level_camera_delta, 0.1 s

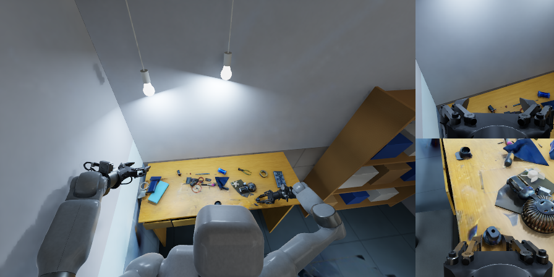R 384 1201 566, -70 70 10, 14 0 99, 35. L -315 694 503, 24 59 77, 96 -3 -27, 89. Camera 1212, 1 71 70, 100 -1 0

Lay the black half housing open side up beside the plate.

R504486500500500500501
